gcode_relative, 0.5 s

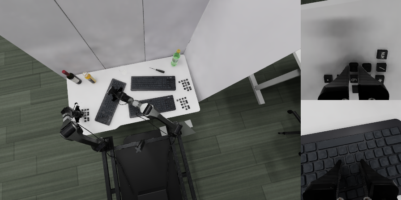R 427 166 25, 42 45 -79, 74 -67 1, 30. L 279 494 19, -4 0 -100, 100 -6 -4, 14. Camera 49 -102 1230, 20 -4 -98, -19 -98 0

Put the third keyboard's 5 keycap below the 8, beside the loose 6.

T1 G91 G1 X0.0 Y0.0 Z0.0 A0.0 B0.0 C0.0 S31.3
T2 G91 G1 X0.4 Y0.2 Z-2.3 A-0.1 B0.1 C0.2 S25.9
